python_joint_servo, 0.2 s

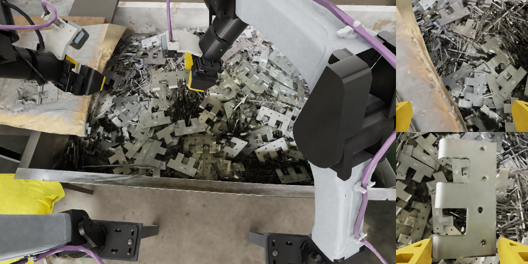R joints 28 130 121 -72 -30 -72, 378 48 235, -12 51 -85, 98 22 0, 51. L joints 19 89 66 -40 26 41, 368 298 249, 53 -29 -80, -47 -88 1, 84. Camera 53 -3 661, 38 5 -92, 7 -100 -3
right.servo_j([0.492, 2.261, 2.113, -1.262, -0.528, -1.254])
right.gripper.move(0.051)
left.servo_j([0.324, 1.547, 1.154, -0.706, 0.459, 0.708])
left.gripper.move(0.084)

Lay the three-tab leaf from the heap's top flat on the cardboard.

right.gripper.move(0.041)
left.servo_j([0.235, 1.590, 1.194, -0.831, 0.762, 1.104])
